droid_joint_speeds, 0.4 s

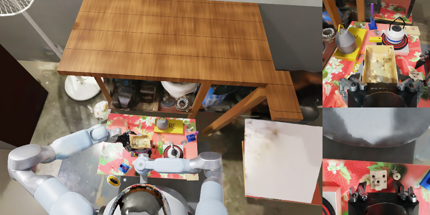R joints -12 76 -70 94 -52 3 -75, 267 54 30, 9 1 -100, -7 100 0, 68. L joints -11 -32 79 -94 -46 7 30, 416 122 146, 10 -64 -77, -99 -16 0, 100. Camera 75 -31 1362, 45 1 -89, 6 -100 2

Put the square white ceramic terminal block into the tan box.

[0.06, 0.02, -0.09, -0.04, 0.06, -0.05, 0.07, 0.38, -0.16, 0.26, -0.02, -0.15, 0.02, 0.03, 0.20, 0.07]
